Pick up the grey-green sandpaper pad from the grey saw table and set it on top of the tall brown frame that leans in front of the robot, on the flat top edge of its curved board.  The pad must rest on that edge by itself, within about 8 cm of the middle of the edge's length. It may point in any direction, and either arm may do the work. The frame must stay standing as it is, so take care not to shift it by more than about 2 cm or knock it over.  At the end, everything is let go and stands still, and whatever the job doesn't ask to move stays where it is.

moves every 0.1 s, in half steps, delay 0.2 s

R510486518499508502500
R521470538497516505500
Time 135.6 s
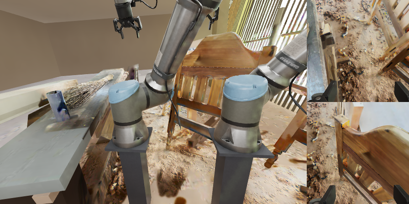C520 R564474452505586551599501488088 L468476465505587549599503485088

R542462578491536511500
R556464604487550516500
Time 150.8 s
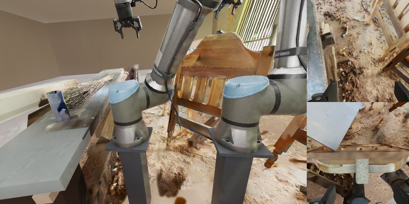C520 R602458466480597484561499421088 L468476465505587549599503485088

hold
hold
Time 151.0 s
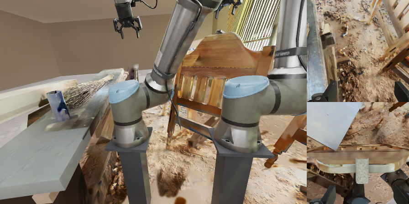C520 R602458466480597484561499421088 L468476465505587549599503485088

done
